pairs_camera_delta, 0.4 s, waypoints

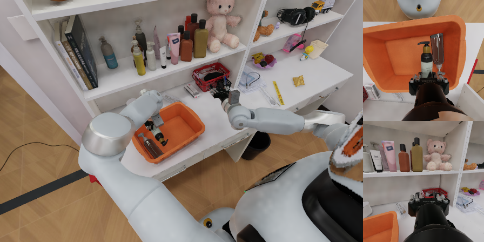R 189 -209 953, -21 -66 72, 98 -17 13, 56. L -157 45 979, -8 42 90, -86 43 -28, 41. Camera 895, 0 -61 -79

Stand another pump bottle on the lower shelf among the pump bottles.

R: position x=+0 y=+0 z=+0 grip=+1 | L: position x=-8 y=-23 z=-27 rotation rx=+10.2 ry=+4.4 rz=-29.3 grip=-41
